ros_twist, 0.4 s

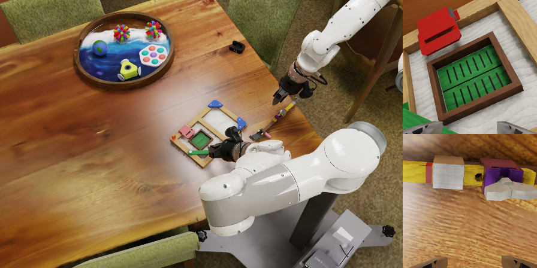R 346 -89 70, 21 21 -95, -11 97 19, 31. L 382 216 56, 75 2 -66, -27 -90 -33, 32. Camera -33 693 1204, 36 -36 -86, -71 -70 0

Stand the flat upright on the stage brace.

right_twist: {linear: {x: -0.015, y: -0.026, z: 0.002}, angular: {x: -0.36, y: -0.08, z: 0.62}}
right_gripper: {position: 0.032}
left_twist: {linear: {x: -0.006, y: -0.054, z: -0.006}, angular: {x: -0.34, y: -0.20, z: 0.28}}
left_gripper: {position: 0.032}
